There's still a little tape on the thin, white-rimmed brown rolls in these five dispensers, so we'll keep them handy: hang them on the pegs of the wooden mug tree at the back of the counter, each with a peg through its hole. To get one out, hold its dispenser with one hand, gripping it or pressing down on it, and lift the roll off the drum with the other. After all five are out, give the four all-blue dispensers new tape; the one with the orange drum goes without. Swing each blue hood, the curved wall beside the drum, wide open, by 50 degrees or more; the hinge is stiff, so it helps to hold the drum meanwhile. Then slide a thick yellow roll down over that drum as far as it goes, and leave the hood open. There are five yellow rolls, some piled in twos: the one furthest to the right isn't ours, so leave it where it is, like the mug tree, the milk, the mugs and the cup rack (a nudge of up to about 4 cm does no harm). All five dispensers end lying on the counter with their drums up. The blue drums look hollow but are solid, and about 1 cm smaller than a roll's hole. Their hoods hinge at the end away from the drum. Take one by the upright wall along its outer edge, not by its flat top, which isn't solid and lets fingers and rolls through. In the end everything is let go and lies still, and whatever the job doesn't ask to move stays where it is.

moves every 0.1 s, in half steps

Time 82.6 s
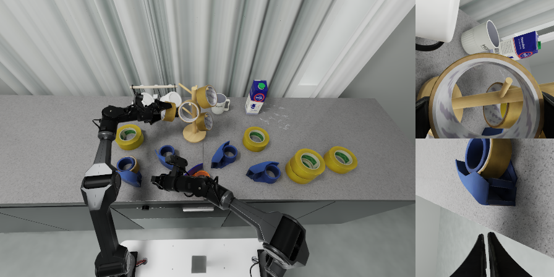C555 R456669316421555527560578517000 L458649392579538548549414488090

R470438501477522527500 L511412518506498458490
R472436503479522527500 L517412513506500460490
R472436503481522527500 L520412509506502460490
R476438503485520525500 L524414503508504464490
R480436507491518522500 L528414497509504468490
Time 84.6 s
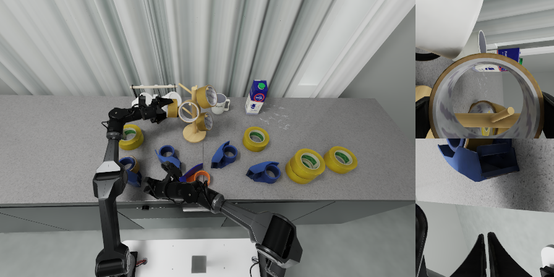C555 R449673306421558518556581483000 L460653400585523548527404499090

R499450522515508511500 L509422484516500493490
R499452520513506511500 L509428486516502493490
R501458516510506510500 L508450490510502494490
R501466512508504508500 L504478496
R500480508504502504500 L500494500
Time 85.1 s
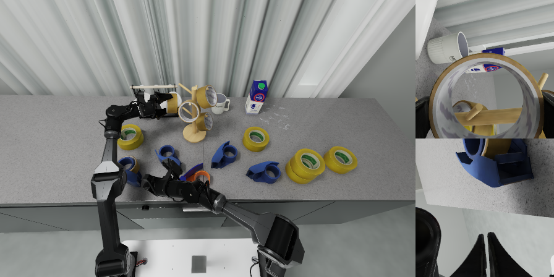C555 R449668309419554523552584486000 L461644399586517549524403492090

R500492504
hold
L500506502
L500510502
L500510500
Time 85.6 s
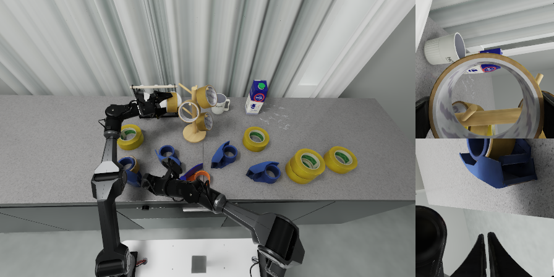C555 R448667309419554524552584486000 L461642399586517549524403492090

L500508500
L500508500
hold
hold
hold
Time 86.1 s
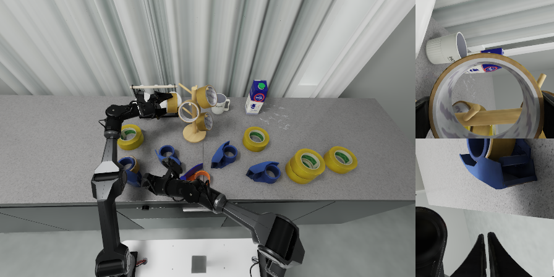C555 R448667309419553524552584486000 L461643399586517549524403492090

hold
hold
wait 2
L514504497
L528512497
L540514498
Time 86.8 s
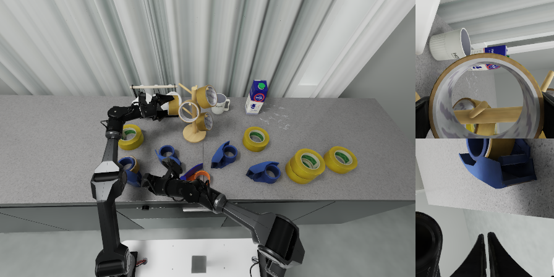C555 R449668309419554524552584486000 L462646398586518548524403494090

L544510500
L544506500
L542506500
L540506498504500500490
L540506498
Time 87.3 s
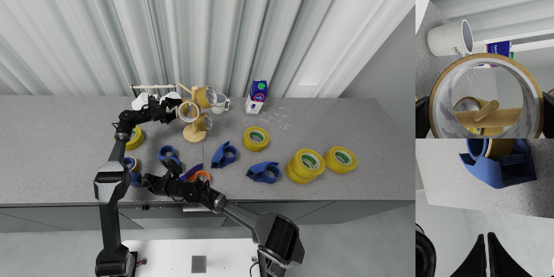C555 R449668309419554523552584486000 L472651398586518548524403493090

L530510497
L518512497
L508514496
L504512496504502500490
L504504496
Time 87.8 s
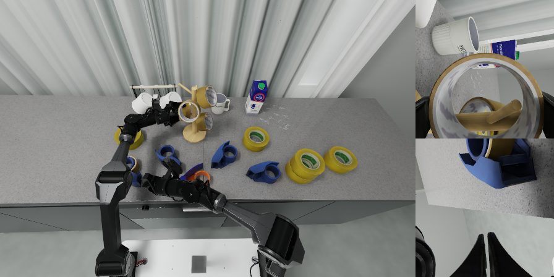C555 R449668309419554523552584486000 L475656398585518549524403493090

L506500494
L508506494
L508512494
L508506494
L504498498
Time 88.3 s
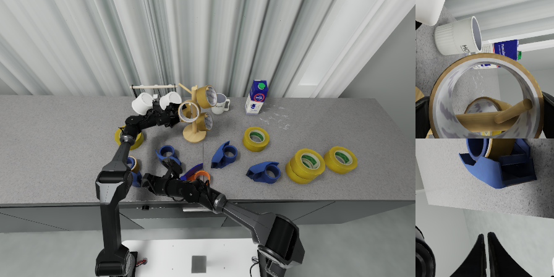C555 R449668309419554523552584486000 L475658398585517549524403492090

L500494502500500500490
L500494502
L502496500
L502496498
L504496496
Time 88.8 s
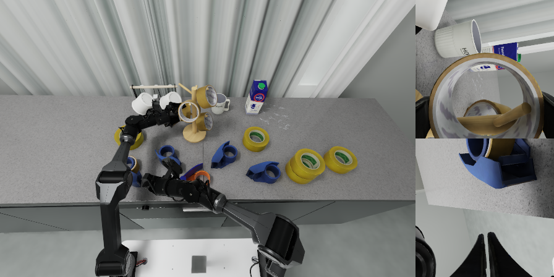C555 R449668309419554523552584486000 L475658399585517550524403493090

L504496496
L504498496
L504498496
L504500496
L504502496
L504502496
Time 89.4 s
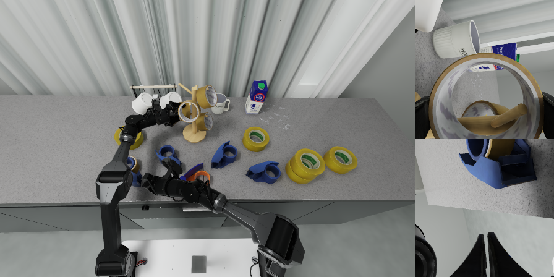C555 R449668309419554523552584486000 L475657399585517550524403492090

L502502496
L502502496
hold
hold
hold
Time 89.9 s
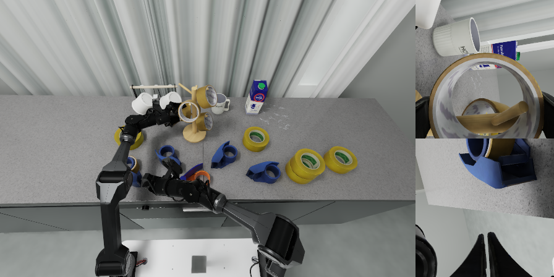C555 R449668309419554523552584486000 L475657399585517549524403492090

R492502504 L500502500500498500514
R486504509 L500504500500500502511
R479510513 L496506502500498502507
R475516515 L492506502
R473520517500500500500 L484504501
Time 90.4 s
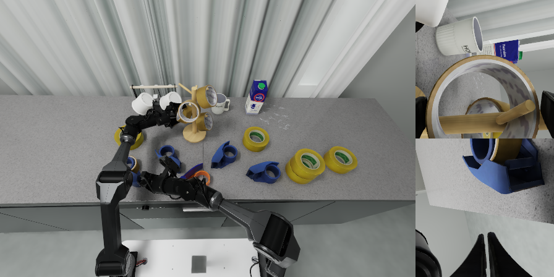C555 R445668311419553524551585487000 L475659399585518549525403493099

R473518517 L476502497
R471516517 L453494480
R471512519 L432488467
R481506513 L441488475
R482506511500500504500 L441494471502500506500
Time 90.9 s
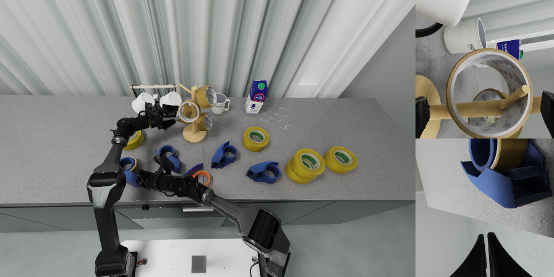C555 R440672315419553524552585487000 L466658394585519550526404493099

R481506513 L440500463503502514500
R479504515 L442510451505506526500
R479502515 L440518447506506534500
R486498509 L442528447506506540500
R494496504 L446534446504506542500
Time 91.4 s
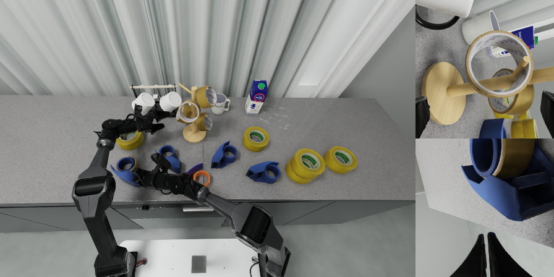C555 R436674317418553523551585487000 L456658384582533548544411487099

R498498500 L448538446502508544500
R500498500 L448542448502508544500
R500500500 L448544448502508544500
L448548446502508544500
R500500500 L446548446500508546500
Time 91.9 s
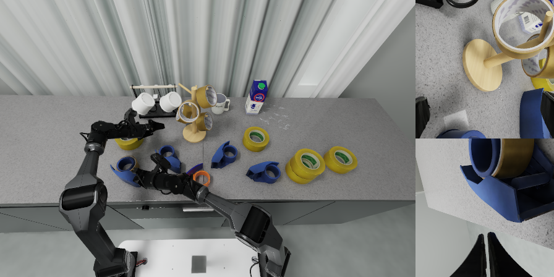C555 R436674317418553523551585488000 L448661374573552545565427480099

R500500500 L442550449500508546500
R500500502 L440550449500508546500
R500500502 L436550451500508548500
R500500502 L434550451498508548500
R502498502500502500500 L432552453498508548500
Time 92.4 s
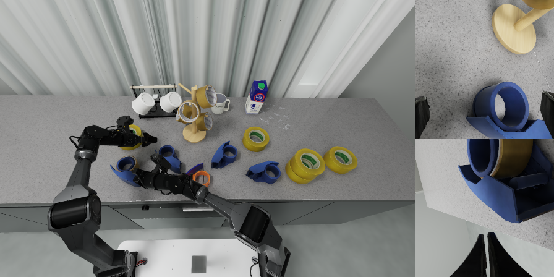C555 R436675317418553523551585488000 L439664362557571541582451470099

R502498502 L430548453498508548500
L428548453500508550500
L426544453500508550500
L422540457500508552500
L418538464502508552500
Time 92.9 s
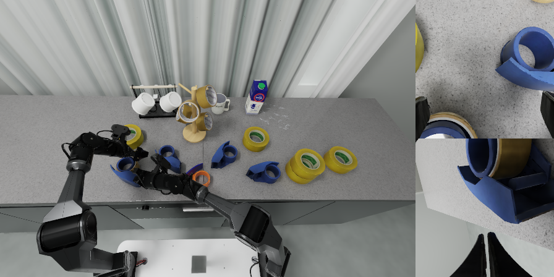C555 R436675317418553523551585487000 L429667347535586537589481459099

R500498500 L416538466502508552500
L419536470502506550500
L425534475502504546500
L433530487502502538500
L440528495501502532500
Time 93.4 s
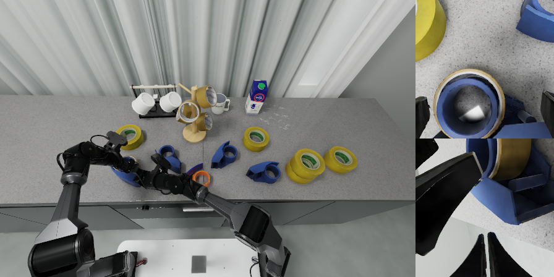C555 R436675318419553524551585486000 L421667338516591538587505451099

L444528501501500528500
L446528502501500526500
L448528504501498524500
L458528510499498516500
L471528513498496510500
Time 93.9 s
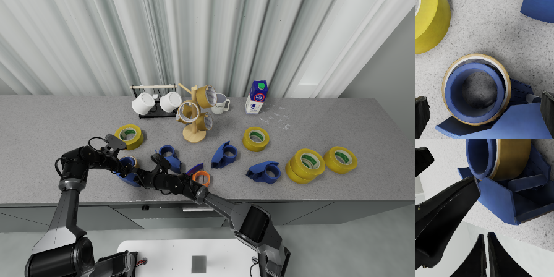C555 R436675318419553524551585487000 L419667335510592538584512448099

L477530515496494504500
L481530515496494502500
L481530515496494502500
L477530515496494504500
L475532515496494506500
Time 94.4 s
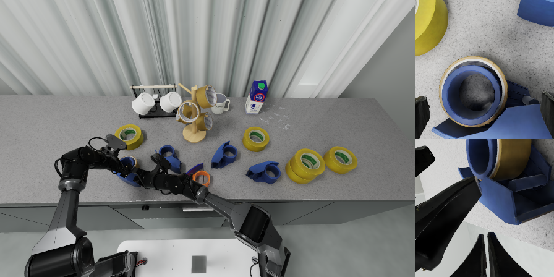C555 R436675318419553524551585487000 L420667334512591539584511448099

L473532515494494506500
L473532515494494506500
L473530515496494506500
L475528515496494506500
L479520513498496506500
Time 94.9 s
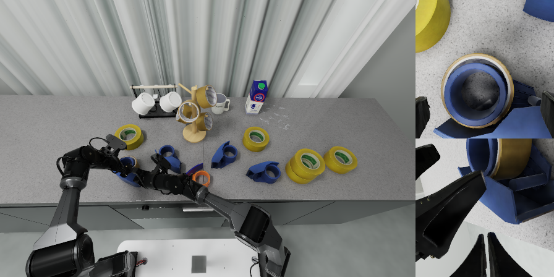C555 R436675317418553524551585487000 L418669336510592537585511449099

L486512507
L492506502
hold
hold
hold
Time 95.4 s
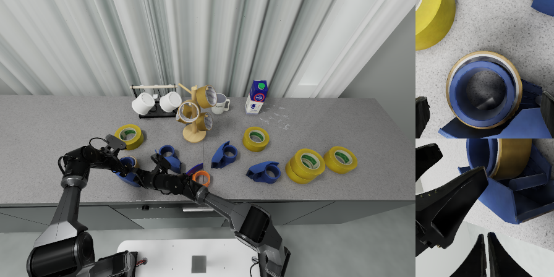C555 R436675317418553524551585487000 L417670336509592537585512449099

hold
L504510504
L506522508500504500500
R478518503502496502500 L506532510
R456536504502490504500 L508534510502506500500
R460546502502490504500 L511534512502506500500
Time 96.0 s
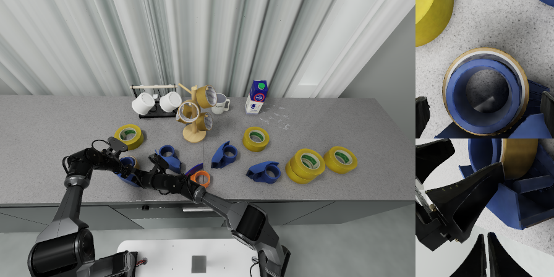C555 R433677318417552522551586490000 L416676337508593537585513449099

R476552499498494502500 L513532511504508498500
R488546495498496502500 L507520512502506498500
R494544492496496500500 L501508512
R496536492496494500500 L494500510
R496524490496494498500 L493496512
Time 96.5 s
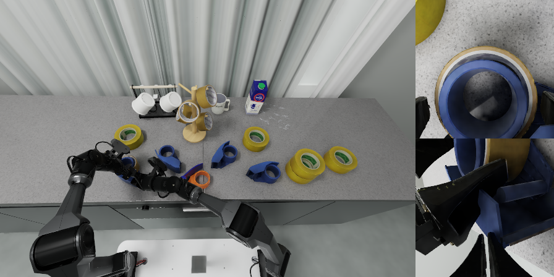C555 R430683318416549522548587491000 L416681338509593536583512446099

R498522492496496498500 L499498514
R498520494496498496500 L507504512
R498522494496496496500 L510502510
R498522492494496496500 L512504505500500490500
R498522492496496496500 L512510501495500484500
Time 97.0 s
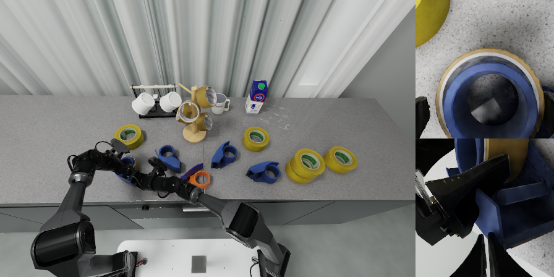C555 R430683319416549523548587491000 L415683340510593536584511447099

R498522494496496496500 L516510499491502480500
R498522494496496496500 L518508495491502478500
R498520494496496496500 L518500495493502482500
R500520494496496496500 L516494497495504488500
R500520496 L514490499498504492500
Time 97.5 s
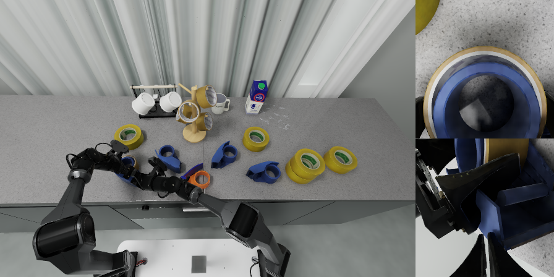C555 R430683319416549523548587490000 L416686340518593532585502447099

R500520496 L514490499500504494480
R500520496 L512490497500502494480
R502518496 L510492500500502496488
R502518498 L506492502500502498488
R502518498 L504494502502502498488
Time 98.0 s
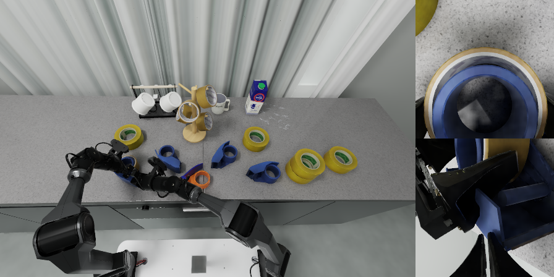C555 R430683319416549523548587490000 L416685340519593531585500447093

R502518498 L504496500
R502516500 L504496500
R502516500 L504496500
R502514500 L504496500
R502514500 L504496500
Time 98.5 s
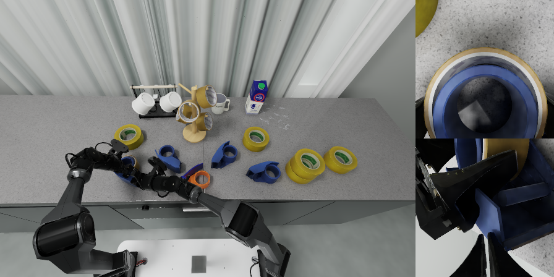C555 R430683319416549522548587490000 L416685340520593532584500446093

R502514500 L504498500
R502514500
R502514500
R502514500
R502514500 L502480500
R502514500 L502462500
R502514500 L502440500
R502514500 L500426498
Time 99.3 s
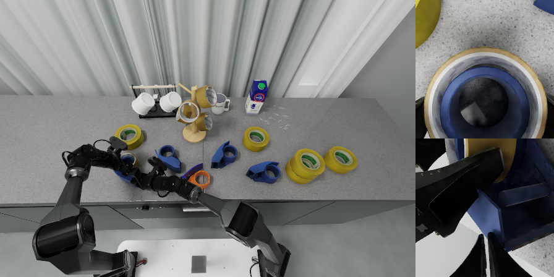C555 R430683319416549522548587490000 L417679341521592532584499446093

R502516500 L498416498506496504490
R502514500 L498412498512494507490
R502514500 L496438498510494508490
R502514500 L509442514514494499490
R502514500 L519438529516492493490
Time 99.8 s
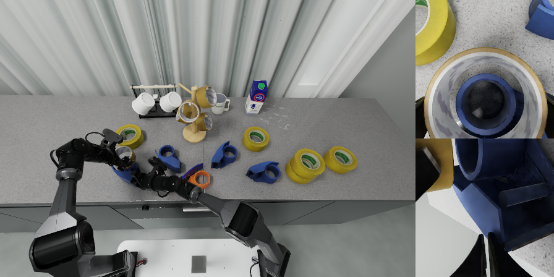C555 R430683319416549522548587490000 L417666341519590538586503449093

R502514500 L517450527514492493490
R502476504502504502500 L528446535515490487490
R500440510502506508500 L536442542517490479490
R510414510502508510500 L547430556521490471490
R522388507505508512500 L553428564521490467490
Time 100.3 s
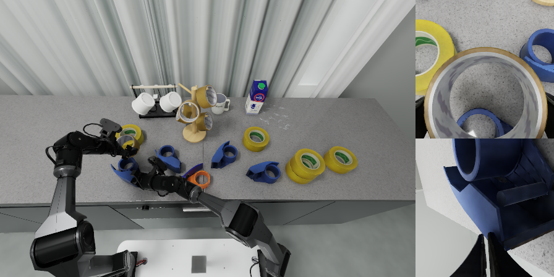C555 R431683319417551522550586488000 L423654348527583549589498454093

R530384505511506512500 L555432564518490465490
R534382504515506511500 L553434562516490465490
R530398505515504511500 L543444554515492469490
R528416507516504509500 L541440554515494469490
R527424511522502505500 L543434556515494467490
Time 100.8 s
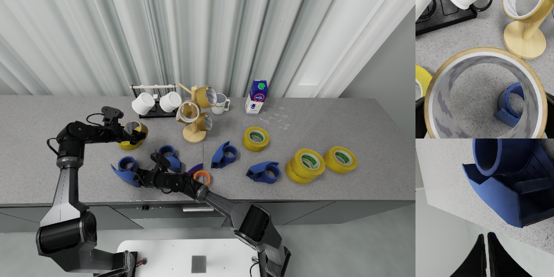C555 R436674318417552523551586492000 L431645357540573556589483458093

R523428511522504505500 L540438550515494471490
R523428513526502505500 L544432548515496467490
R523428513528502505500 L546426550514496465490
R519430515526502507500 L540430546515496467490
R519432515530502505500 L542426544514496465490
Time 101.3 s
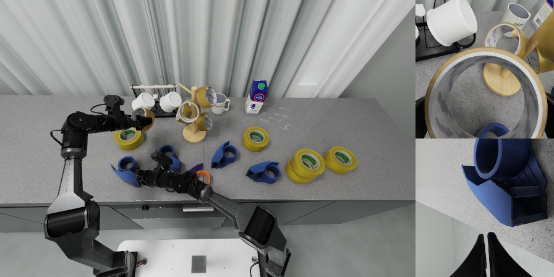C555 R440673319420554525557582505000 L439635367553559561585466459093

R521432517534500502500 L544420546514496463490
R519432517530502505500 L538426542515496467490
R517430517532500505500 L540418542516496465490
R517430517534500504500 L540412546518496463490
R515432515532500505500 L534418539517496467490
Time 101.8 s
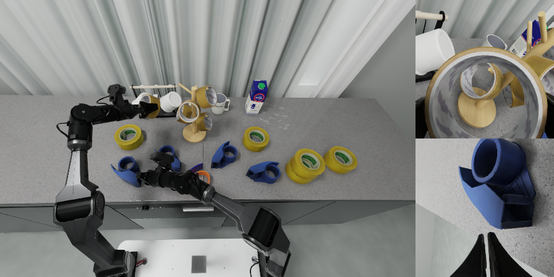C555 R444672320423557529563575519000 L446626376563545563577451458093

R515432517532500505500 L536412538516496463490
R517432517536500504500 L540404540518496459490
R513432515530500507500 L534414533516494465490
R513430515532500507500 L535410530518496463490
R513428517536498504500 L538402534520496459490
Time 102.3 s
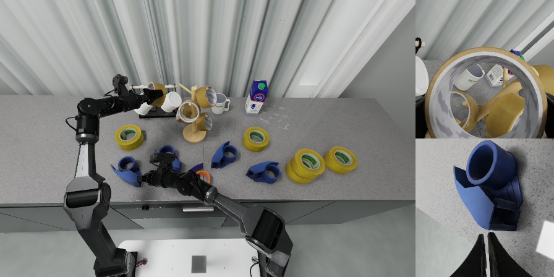C555 R447672322426559533567567531000 L452618383569531565567439457093

R515430517540498504500 L540396536520496455490
R513430515538498504500 L540398532520496455490
R507430514530500509500 L527416519517496467490
R503428512529500511500 L523422513517496471490
R500428510527500513500 L523424511517496473490
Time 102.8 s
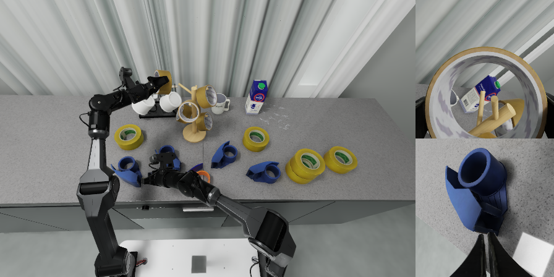C555 R451671324430560538571554545000 L460610392573511567553428454093

R498430508523500515500 L518430505515494477490
R494430506517500517500 L510438496513496483490
R492432506515502519500 L504442490512496489490
R492440504513502517500 L500452490510496494490
R494446502509502516500 L500460492508496496490
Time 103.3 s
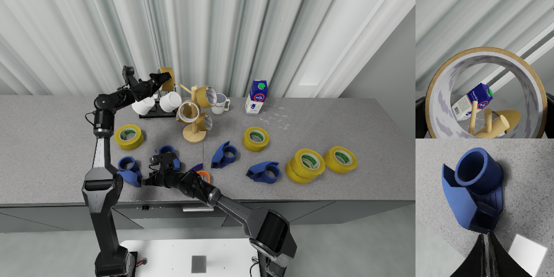C555 R452671324431561539572551548000 L462609394574506567548425454093

R494444502509502516500 L500462490510496496490
R494446502509502516500 L500466490510496498490
R494450502509502514500 L502468492508496498490
R494450502509502514500 L501460488510496498490
R494452502509502514500 L501458488510498498490
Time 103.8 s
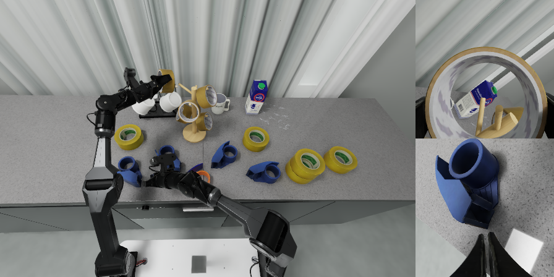C555 R453673323433564537573549547000 L461613395573508567549425456093

R494454502509502514500 L502464490510498500490
R492452504509502514500 L502466490508498500490
R490448504509502516500 L501462486510498498490
R488444507511502518500 L503454484510498498490
R488440509511502520500 L503450484512498497490
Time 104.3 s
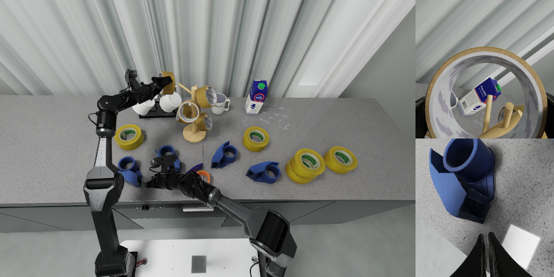C555 R454675322434566536574548547000 L461615396574510567550425457093

R486440509511502520500 L503444482512498495490
R488440509511504520500 L503448482512498497490
R488444511511504518500 L503450484512496497490
R490454508509504516500 L503452484512498497490
R492470504506502510500 L501460488510498498490
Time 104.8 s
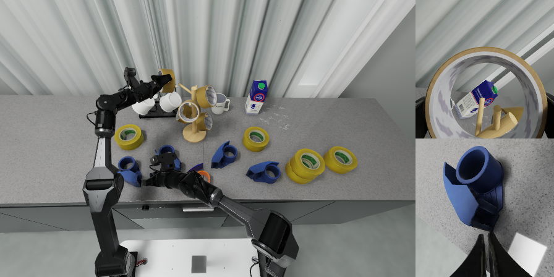C555 R453670323431561539571551548000 L462611394573508567550426454093

R494484502504500506500 L498474494506498498490
R496492500 L498486498
R498496500 L498494500
hold
hold
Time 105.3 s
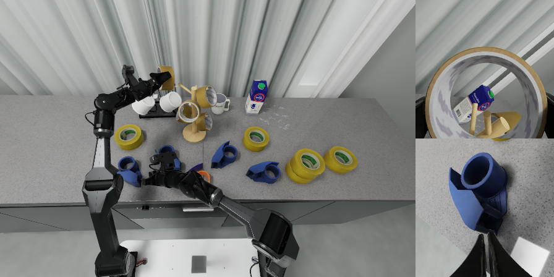C555 R452668324430559540571552549000 L462608394573506568550427453093

L500504502
L500504502
L500504502
L500504502
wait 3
L514510503
L528518505
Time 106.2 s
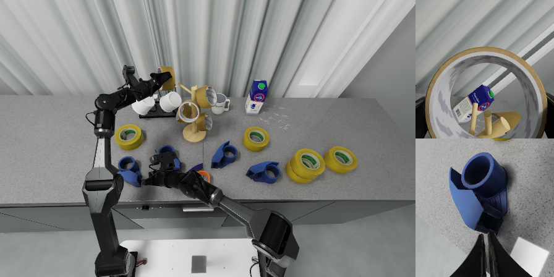C555 R452668324429559540570551549000 L463609394573506568550426454093

L538524506
L542520504
L540516502
L540514500
L540514500
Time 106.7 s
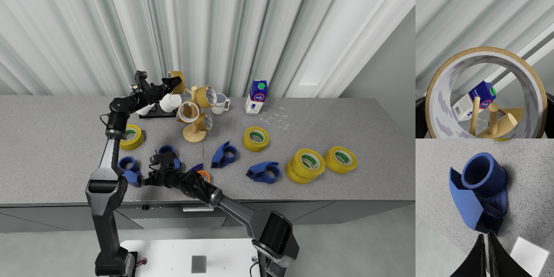C555 R452668324429559540570551549000 L471615396573507569550426455093

L542514500
L530516497502504502490
L518518493502506502490
L508520492502506502490
L506518490502504502490
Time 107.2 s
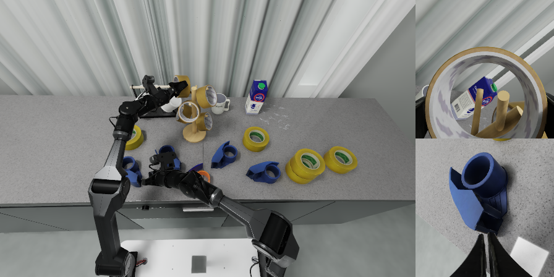C555 R452668324429559540570551549000 L476621397573507568549426454093

L504510490504504504490
L505506488504504504490
L507506486504506502490
L509508486502508502490
L506504490502504502490
